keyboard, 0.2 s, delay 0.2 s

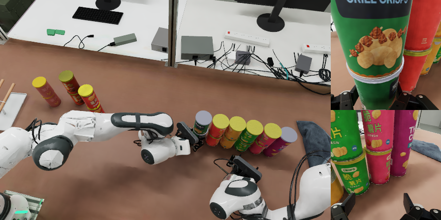R 389 1022 312, 60 47 65, 74 0 -67, 88. L 171 1044 463, 71 48 51, 59 -1 -81, 67. Camera 1083, 0 86 50, 100 0 0

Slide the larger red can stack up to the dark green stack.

L> a1 z22
